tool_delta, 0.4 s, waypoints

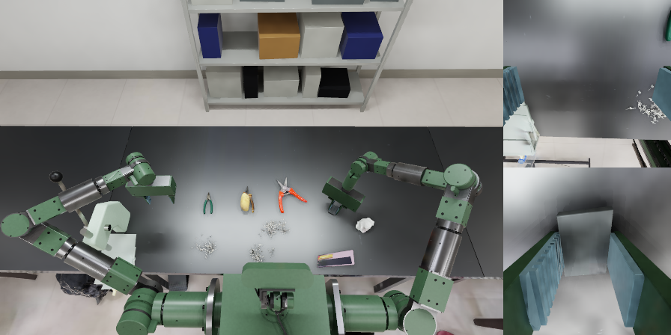R 335 1189 516, -11 99 -13, 80 1 -60, 30. L -373 1024 489, -1 100 0, 100 1 2, 86. Camera 1206, -2 85 52, 100 2 0

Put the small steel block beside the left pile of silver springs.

R492502460500500502470 L500500500500500501500
